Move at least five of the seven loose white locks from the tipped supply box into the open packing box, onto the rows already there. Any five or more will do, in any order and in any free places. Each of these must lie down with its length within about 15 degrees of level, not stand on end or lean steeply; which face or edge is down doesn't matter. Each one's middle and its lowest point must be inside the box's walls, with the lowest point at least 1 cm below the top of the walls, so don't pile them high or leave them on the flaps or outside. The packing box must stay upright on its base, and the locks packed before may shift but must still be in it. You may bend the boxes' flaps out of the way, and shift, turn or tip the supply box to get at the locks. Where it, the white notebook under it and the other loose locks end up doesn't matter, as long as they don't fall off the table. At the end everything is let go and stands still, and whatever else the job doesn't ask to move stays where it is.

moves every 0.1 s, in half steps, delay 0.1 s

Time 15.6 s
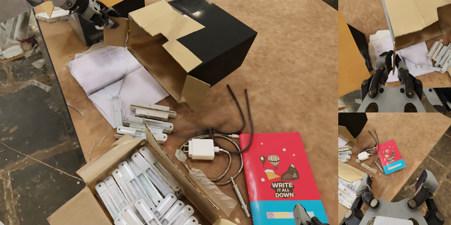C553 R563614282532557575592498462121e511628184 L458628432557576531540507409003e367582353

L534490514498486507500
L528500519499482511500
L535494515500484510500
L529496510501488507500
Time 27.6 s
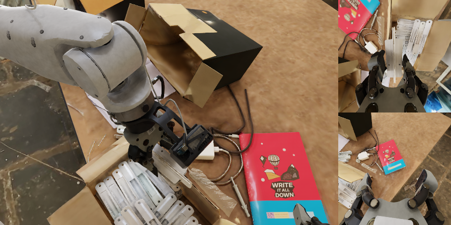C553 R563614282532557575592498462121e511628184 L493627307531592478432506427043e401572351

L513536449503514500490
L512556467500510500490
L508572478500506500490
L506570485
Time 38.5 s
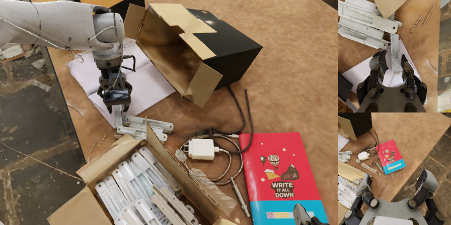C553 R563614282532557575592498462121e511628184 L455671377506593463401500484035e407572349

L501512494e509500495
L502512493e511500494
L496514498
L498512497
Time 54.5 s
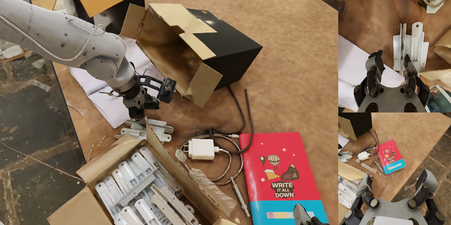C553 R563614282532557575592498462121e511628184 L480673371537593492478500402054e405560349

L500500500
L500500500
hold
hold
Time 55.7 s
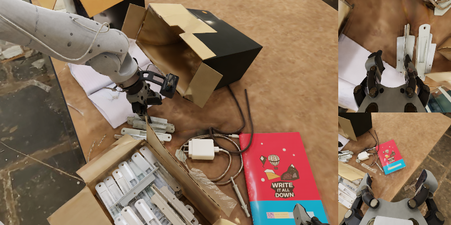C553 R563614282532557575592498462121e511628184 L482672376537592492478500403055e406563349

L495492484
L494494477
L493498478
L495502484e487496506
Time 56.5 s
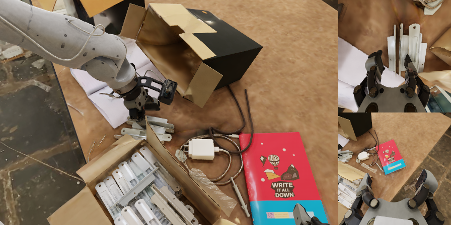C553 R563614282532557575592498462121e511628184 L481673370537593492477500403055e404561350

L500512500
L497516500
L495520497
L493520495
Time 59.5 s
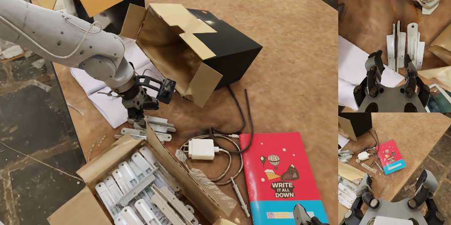C553 R563614282532557575592498462121e511628184 L480671370537593492478500402055e403559350

L506514495
L508514497
L508512497
L508512497
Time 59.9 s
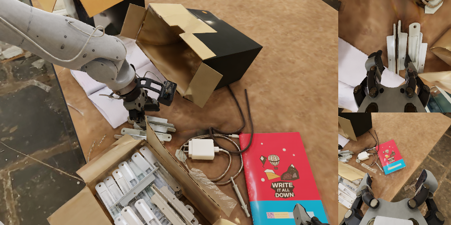C553 R563614282532557575592498462121e511628184 L481673370537593492478500402055e404561350

L505518493
L500500500
L500500500500500500500
hold
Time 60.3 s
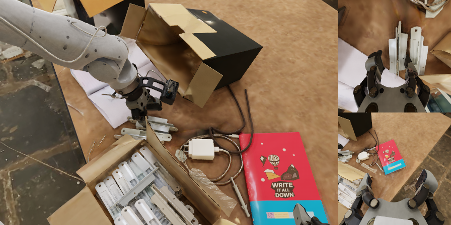C553 R563614282532557575592498462121e511628184 L482673370537592492478501402056e405562350

hold
hold
hold
L502500493500500500510
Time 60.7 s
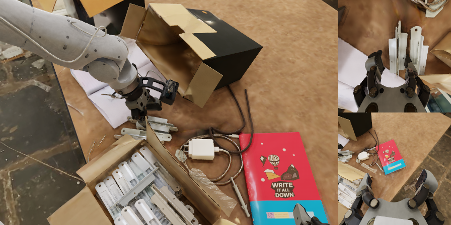C553 R563614282532557575592498462121e511628184 L482673371538592492478501402056e405562350

L504498489500500500510
L503496490500500500507
L505496496
L504496499
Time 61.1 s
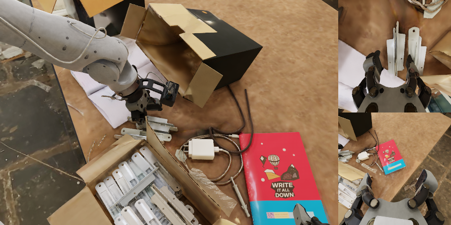C553 R563614282532557575592498462121e511628184 L482673369538592493478501402065e405562350

L504502499
L504508499
L503512498
L503512498
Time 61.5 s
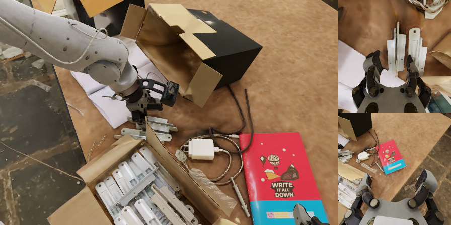C553 R563614282532557575592498462121e511628184 L483674369538592493478501402065e405562349

L503512498
L503510498
L503506498
L503502498
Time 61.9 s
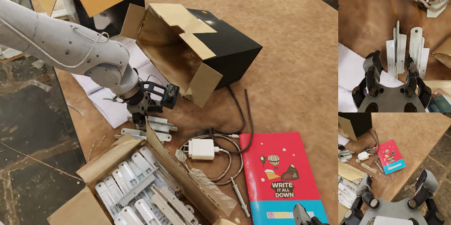C553 R563614282532557575592498462121e511628184 L483676369538592493479501402065e406564349

hold
hold
hold
hold
hold
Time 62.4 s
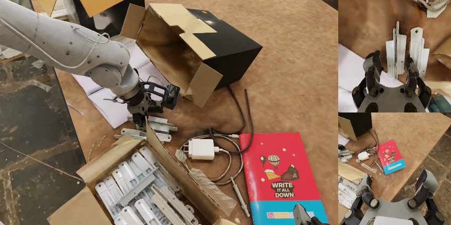C553 R563614282532557575592498462121e511628184 L483676369538592493478501402065e406564349

hold
L500500500500500500460
L500500500500500500460
L500500500500500500460
L500500500500500500460
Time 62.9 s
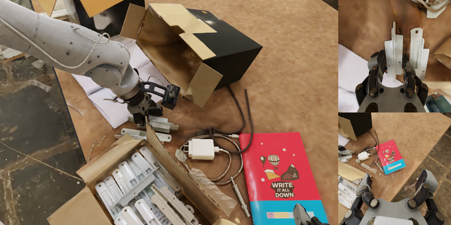C553 R563614282532557575592498462121e511628184 L483676369538592493478501402043e406564349

L500500500500500500460
L500500500500500500460
L500472500
L500442500
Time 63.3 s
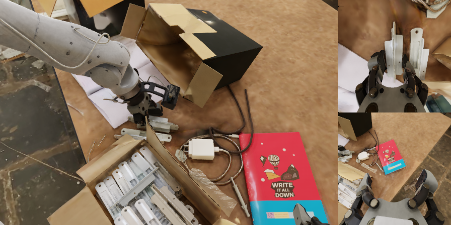C553 R563614282532557575592498462121e511628184 L483676369537592492478501402043e406563349

L494418505499488498490
L487414506496478498490
L477434503496468498490e439460513
L474454503496464498490e439474513
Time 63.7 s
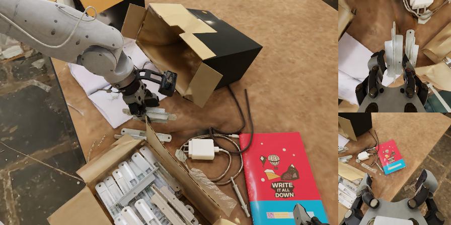C553 R563614282532557575592498462121e511628184 L480661370538592497492500400043e398553350

L471466495493462498490
L472468497495462497490
L468468492495464497490
L464470487494464499490
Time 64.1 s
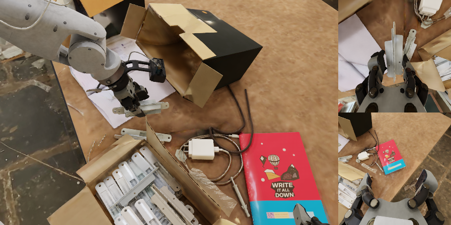C553 R563614282532557575592498462121e511628184 L475656369539592503517496401043e389549352

L462470474494462499490
L460472463493462498490e437494501
L461478447495470497490e437502501
L462484439496476498490
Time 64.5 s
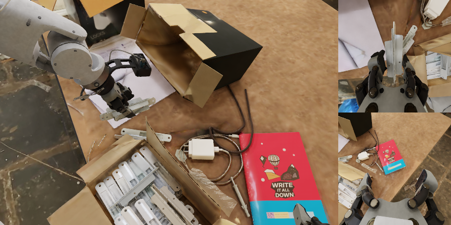C553 R563614282532557575592498462121e511628184 L465651363537592512545493411043e378547352

L462486433496480498490
L478490459496488498490
L481492456496490498490
L476490447499484498490
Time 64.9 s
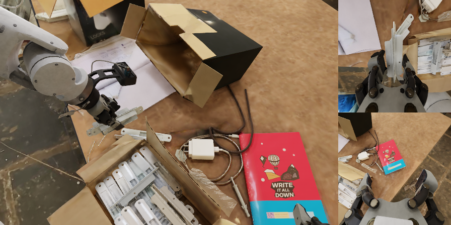C553 R563614282532557575592498462121e511628184 L460650354536592513554491416043e371547352

L471490428497482500490e470522504
L483494450497490500490e480520503
L503500446496494498490
L517500441499492498490
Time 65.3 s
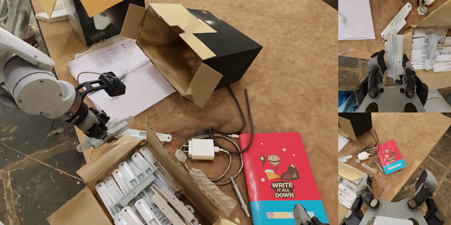C553 R563614282532557575592498462121e511628184 L456649343535592516562490422043e368550352

L525502422497494500490
L517502448
L524504456e546494500
L530504461e559488497
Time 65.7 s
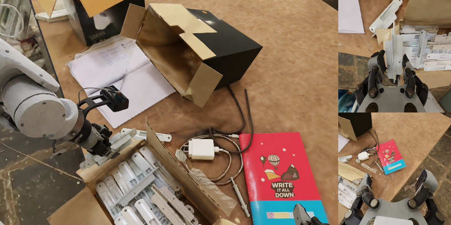C553 R563614282532557575592498462121e511628184 L460650331534592517566489426043e376554354

L533502461
L528502470
L520504474
L513502484e531476491
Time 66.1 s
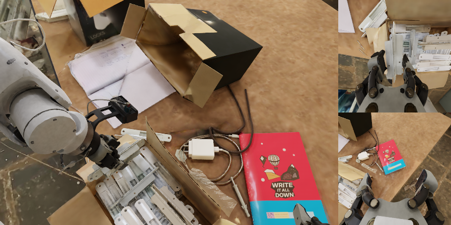C553 R563614282532557575592498462121e511628184 L465650325534592517565490425043e386553353

L510506490e533466487
L509506498
L506510495
L505510493e525480490
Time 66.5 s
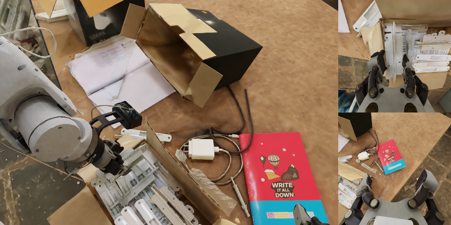C553 R563614282532557575592498462121e511628184 L467652323534592517565489425043e391550352

L505508493e530472486
L507506499
L506508498
L503506498e518484491
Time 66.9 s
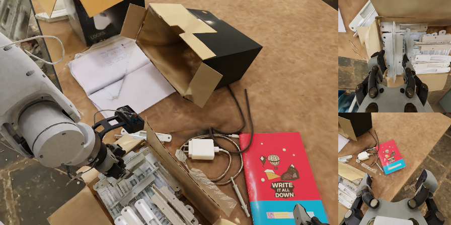C553 R563614282532557575592498462121e511628184 L468654321534592517565490425043e395548350

Le513482490
L502496506
L502498503
hold
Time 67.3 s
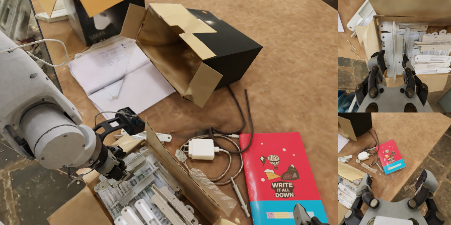C553 R563614282532557575592498462121e511628184 L468654321534592517565489425043e397547349

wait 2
L501504502
L503508500
L503512500e521484488
L503512500e526480485
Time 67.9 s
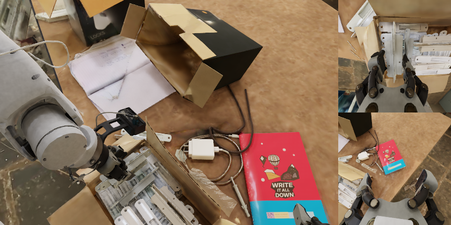C553 R563614282532557575592498462121e511628184 L469655321534592516565489425043e398547349

L502512506504500499490
L502512503
L499514498e518492491
L502514499e518488488
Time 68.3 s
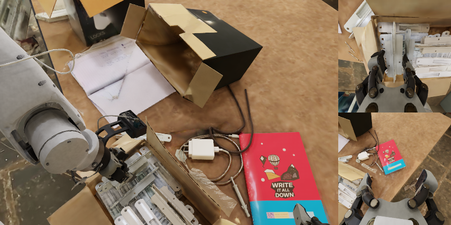C553 R563614282532557575592498462121e511628184 L469658321535592517565489425043e402545347

L501510504
L501510502
L500512500
L500512500
